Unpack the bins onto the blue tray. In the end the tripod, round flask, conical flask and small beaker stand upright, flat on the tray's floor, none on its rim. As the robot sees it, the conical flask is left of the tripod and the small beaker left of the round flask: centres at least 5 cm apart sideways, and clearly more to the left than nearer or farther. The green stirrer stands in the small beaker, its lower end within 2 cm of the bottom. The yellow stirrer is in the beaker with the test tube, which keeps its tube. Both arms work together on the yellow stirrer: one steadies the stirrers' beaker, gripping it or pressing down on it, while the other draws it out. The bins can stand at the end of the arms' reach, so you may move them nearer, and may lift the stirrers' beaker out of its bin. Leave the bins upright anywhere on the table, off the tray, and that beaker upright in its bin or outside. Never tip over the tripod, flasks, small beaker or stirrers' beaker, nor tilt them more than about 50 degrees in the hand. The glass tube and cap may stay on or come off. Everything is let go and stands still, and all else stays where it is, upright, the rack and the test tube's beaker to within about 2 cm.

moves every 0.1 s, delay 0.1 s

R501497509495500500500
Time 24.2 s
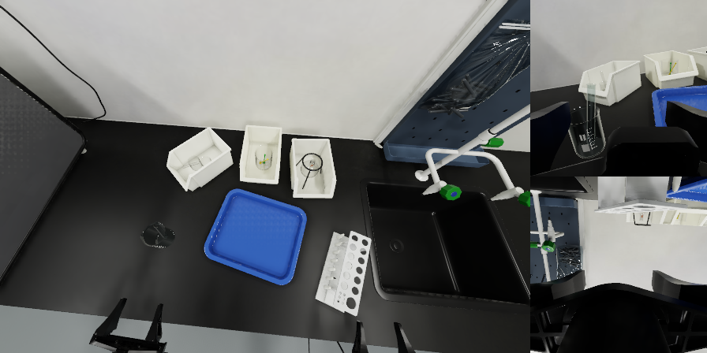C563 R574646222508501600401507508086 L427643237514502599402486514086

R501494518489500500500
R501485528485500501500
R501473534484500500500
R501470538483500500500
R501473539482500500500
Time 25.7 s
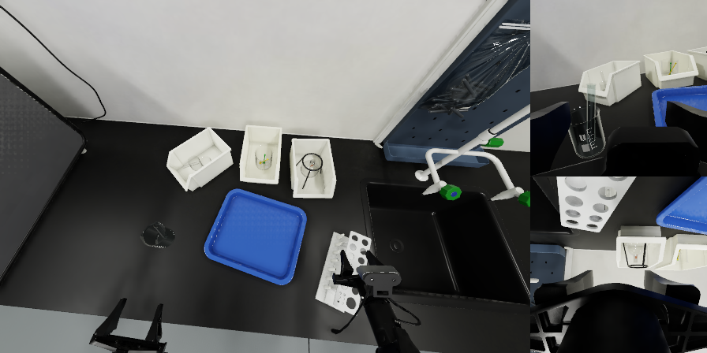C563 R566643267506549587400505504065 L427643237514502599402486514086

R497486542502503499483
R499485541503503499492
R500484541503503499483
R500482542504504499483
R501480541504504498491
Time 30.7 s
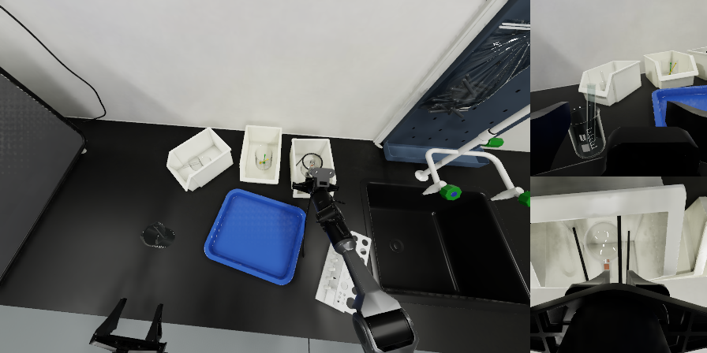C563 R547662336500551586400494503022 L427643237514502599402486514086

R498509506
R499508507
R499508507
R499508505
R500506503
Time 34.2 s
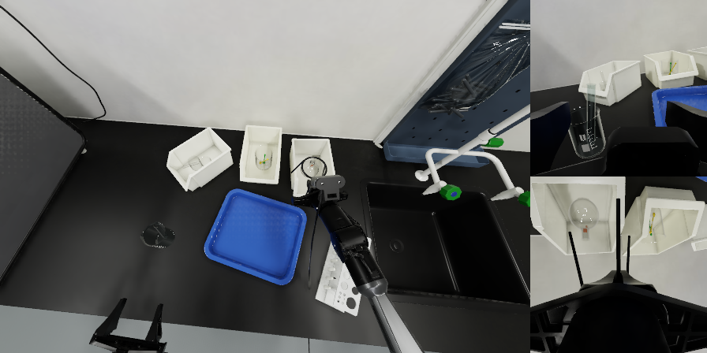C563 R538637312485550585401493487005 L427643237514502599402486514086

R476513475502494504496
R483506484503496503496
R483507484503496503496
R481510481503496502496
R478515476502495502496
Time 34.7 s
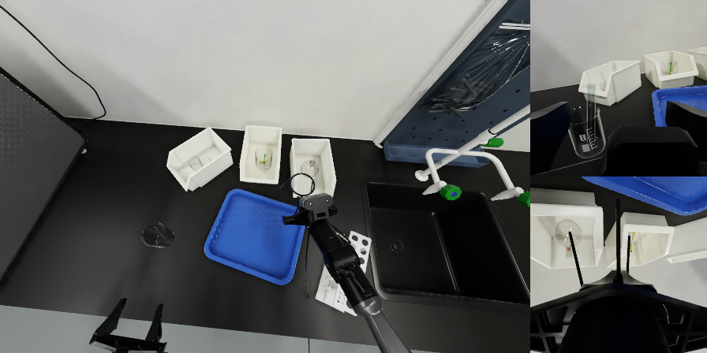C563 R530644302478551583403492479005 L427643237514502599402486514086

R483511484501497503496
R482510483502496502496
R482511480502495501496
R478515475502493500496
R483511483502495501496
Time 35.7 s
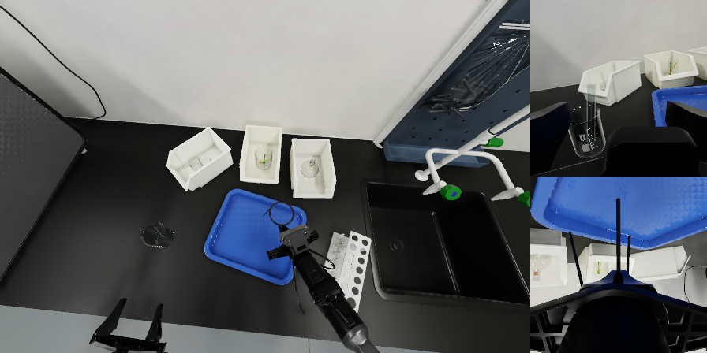C563 R516656282466553577408496462005 L427643237514502599402486514086

R491509494502498502496
R495509499
R497509501
R497511502501501502496
R496512502
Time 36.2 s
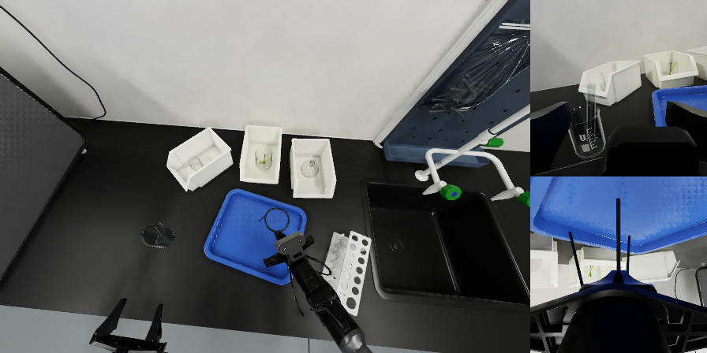C563 R514658279463552577409496459005 L427643237514502599402486514086

R497514502501501501496
R498515502
R499512503
R499509504
R500507505
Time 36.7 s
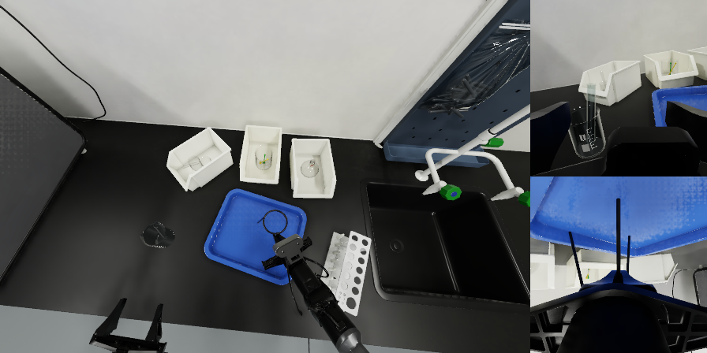C563 R513661279463551577409497459005 L427643237514502599402486514086

R500506505
R500507504
R500507505
R500505504
R500503502
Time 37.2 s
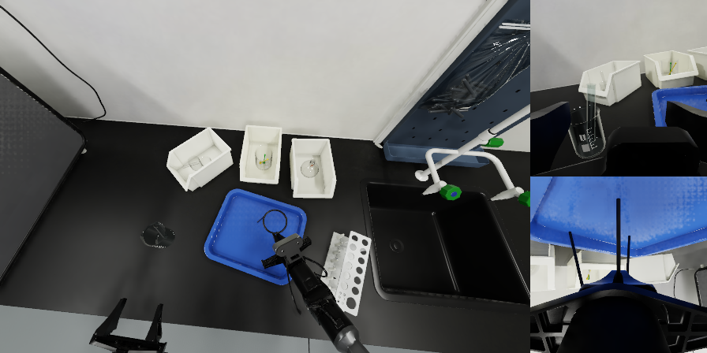C563 R513662279463551578409496460005 L427643237514502599402486514086

hold
hold
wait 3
R500503500
R500506500
R500508500
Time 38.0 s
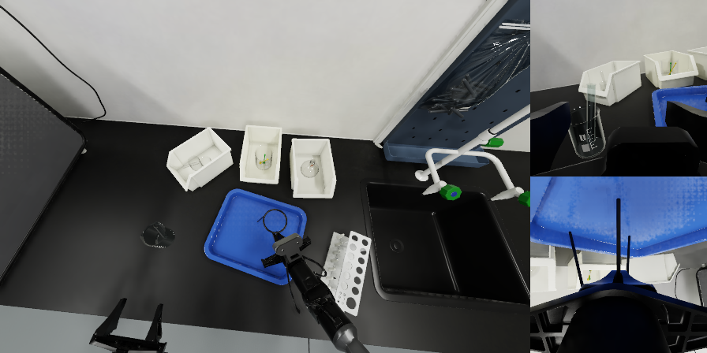C563 R513663280464551578408496460005 L427643237514502599402486514086

R500507500
R500506500
R499506500
R499504499
R499502499
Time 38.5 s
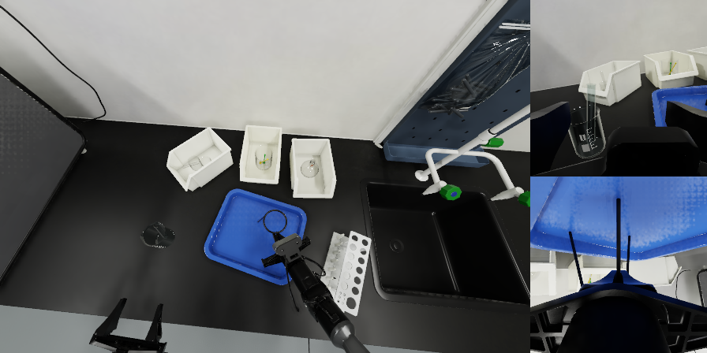C563 R513666280464551578408496460005 L427643237514502599402486514086

hold
hold
R500501499499499500520
R500501499499500500520
R500502499499500500513
R501502499
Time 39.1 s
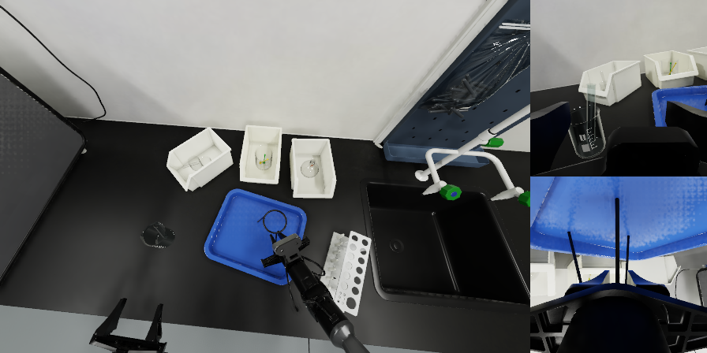C563 R513666280463550578408496460023 L427643237514502599402486514086

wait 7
R503493494
R506485489
R518475486501501500500
R529468486502503500500
R533472502503505500500
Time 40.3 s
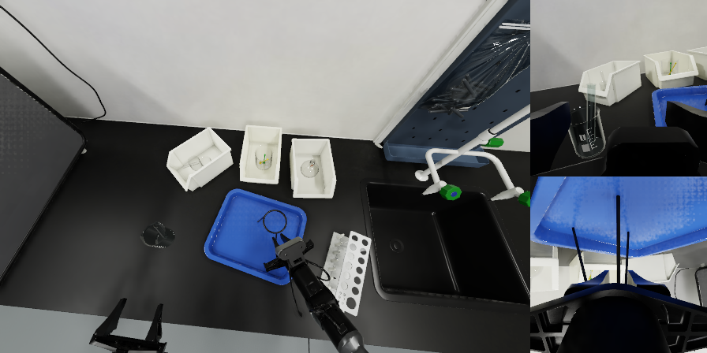C563 R518659276464550579408496461023 L427643237514502599402486514086

R531478517503506499500
R529483527502507498500
R518487521502505498500
R515489525502504498508
R515493531502504498508
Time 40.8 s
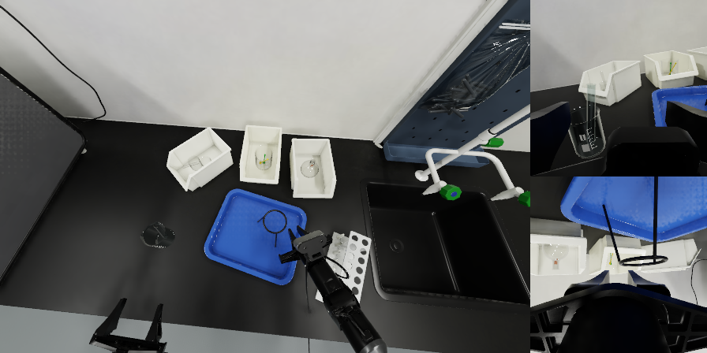C563 R528651283471547583405498468027 L427643237514502599402486514086

R519492539502506499500
R514494528502504499500
R513494529502504499509
R514493533502504498509
R517491540503505498500
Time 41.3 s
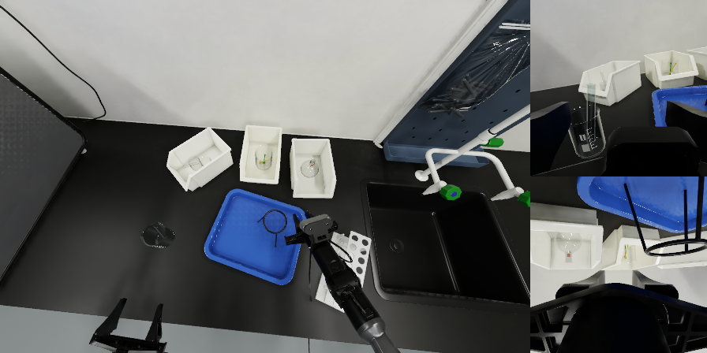C563 R534649296478546586403499475038 L427643237514502599402486514086

R513493529502503498500
R513493529502503499506
R514491533503504499506
R517488540504505499500
R513489528503503499500
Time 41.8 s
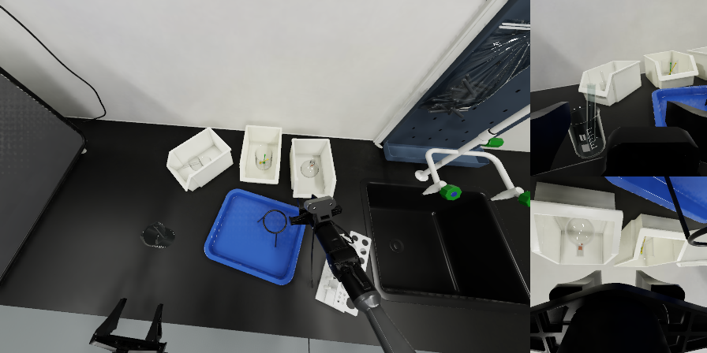C563 R539648310483544588402501481044 L427643237514502599402486514086

R513489528503503499500
R514487532504503499500
R517485539505504499500
R513486528504503499500
R513485528504502499500
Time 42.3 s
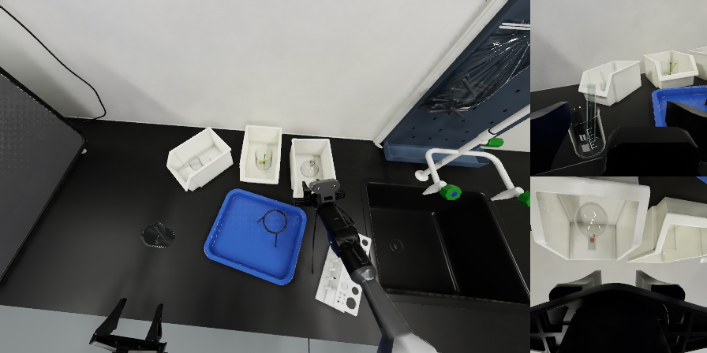C563 R544648323488543590401502486044 L427643237514502599402486514086

R515482532505503499500
R518480538506503499500
R514481526505503500500
R514480525505502500500
R515478529506502501500
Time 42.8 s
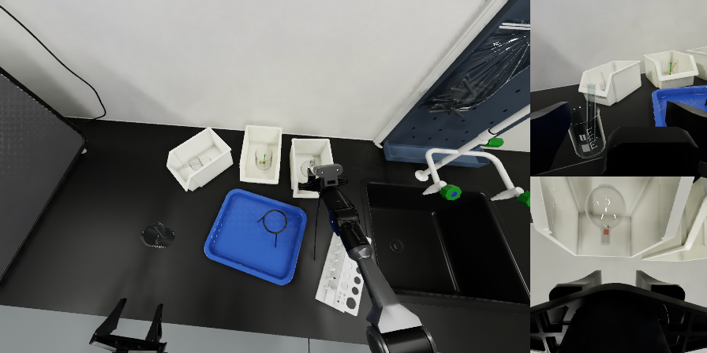C563 R549649335492541591401504489044 L427643237514502599402486514086

R517476531506502500500
R515476525506502501500
R514476519506501501500
R512474516507500501500
R511473513507500501500
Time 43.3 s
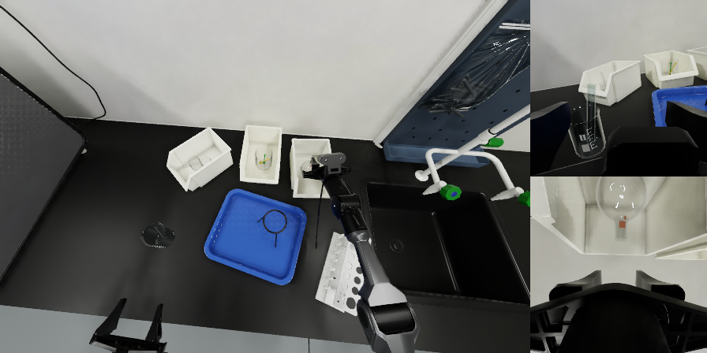C563 R555650347493539592400504491044 L427643237514502599402486514086

R510472510507500501500
R508471508506500501500
R506471507506500501500
R506470506506500502500
R506470505506500502500
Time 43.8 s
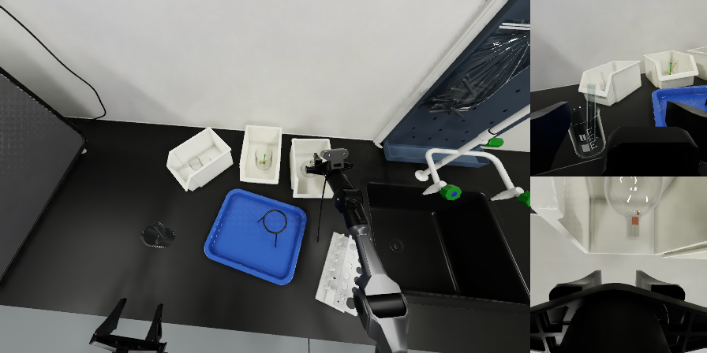C563 R557650351493537593400504491044 L427643237514502599402486514086

R507469505507500501500
R505469503506500501500
R503468500506500501500
R502468498506500501500
R501468498506500501500
